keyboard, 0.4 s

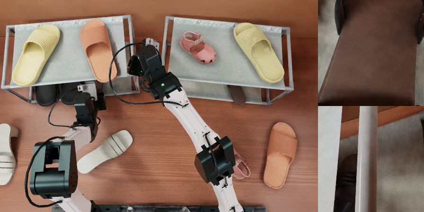R -93 774 403, -49 57 66, 80 59 8, 12. L -272 937 333, -7 58 81, 100 -1 9, 50. Camera 969, 0 96 28, 100 0 0

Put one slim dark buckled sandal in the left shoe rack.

R> f1 s1 z25 L> a1 f1 z14
